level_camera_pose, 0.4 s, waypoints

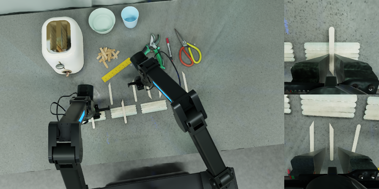R 28 1285 337, 0 100 0, -97 0 -23, 28. L -215 1292 203, 0 100 1, -99 0 -17, 8. Camera 1317, 0 97 22, 100 0 0
R507821334500600500403500477028 L446823301500600501401500483008

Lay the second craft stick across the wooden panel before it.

R507825334500600501403500478028 L446824301500600500401500483000
